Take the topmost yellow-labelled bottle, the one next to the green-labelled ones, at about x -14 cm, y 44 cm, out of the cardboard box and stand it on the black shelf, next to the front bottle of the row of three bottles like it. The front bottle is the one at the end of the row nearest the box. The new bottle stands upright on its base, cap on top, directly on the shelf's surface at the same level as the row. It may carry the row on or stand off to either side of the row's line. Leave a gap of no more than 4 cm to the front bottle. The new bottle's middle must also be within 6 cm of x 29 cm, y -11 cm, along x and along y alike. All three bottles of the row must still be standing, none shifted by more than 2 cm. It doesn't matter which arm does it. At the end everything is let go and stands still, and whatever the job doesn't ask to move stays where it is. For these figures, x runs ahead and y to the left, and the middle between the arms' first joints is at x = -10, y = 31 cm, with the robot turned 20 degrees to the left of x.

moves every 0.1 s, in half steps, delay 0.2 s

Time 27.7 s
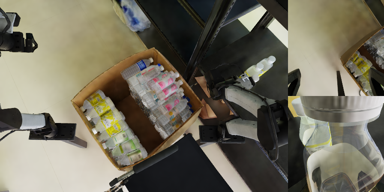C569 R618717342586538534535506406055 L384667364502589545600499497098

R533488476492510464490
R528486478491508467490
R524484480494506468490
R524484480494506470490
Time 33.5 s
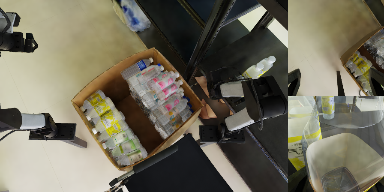C569 R624727343593527525527497404090 L384667364502589545600499497098

R503482501505500491500
R490478496501496497500
R475474493499490507500
R455464496502484521500
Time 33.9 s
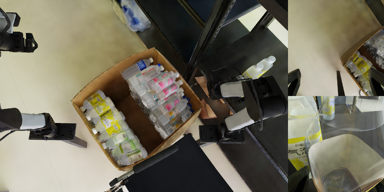C569 R625726342593526525527495404090 L384667364502589545600499497098

R436460506507478534500
R423450507506478543500
R417444503504478548500
R424440505507484545500
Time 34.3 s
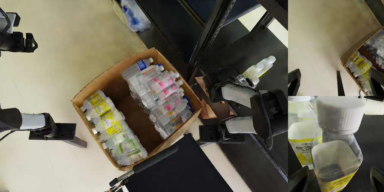C569 R618718339588535532538488408090 L384667364502589545600499497098

R432440502507490538500
R452466504507496527500
R468488506509500522500
R482502503506500515500
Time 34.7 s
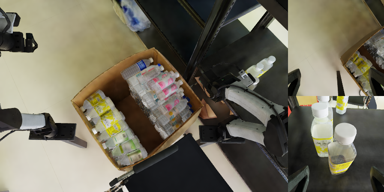C569 R609707339579548539547494412090 L384667364502589545600499497098

R486502503504500509500
R486500503503498507500
R487500505501498508500
R491498504
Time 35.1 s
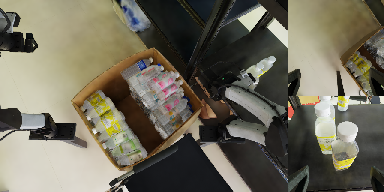C569 R608707339577550539546498411090 L384667364502589545600499497098

R494498502
hold
hold
hold
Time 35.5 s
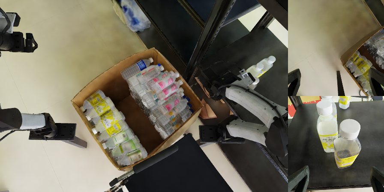C569 R607707339576552540546500411090 L384667364502589545600499497098

hold
hold
hold
hold
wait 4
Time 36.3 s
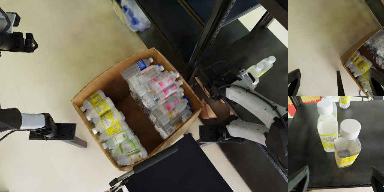C569 R606707339576552540547500412090 L384667364502589545600499497098

hold
hold
hold
hold
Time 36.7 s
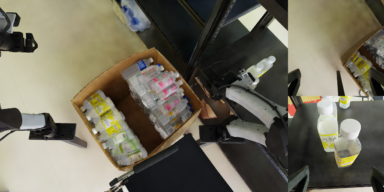C569 R606707339576552540547500412090 L384667364502589545600499497098

hold
hold
hold
hold
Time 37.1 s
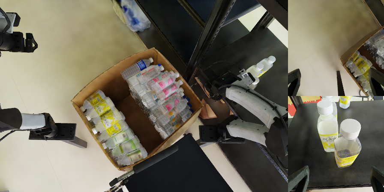C569 R606707339576552540547500412090 L384667364502589545600499497098

done
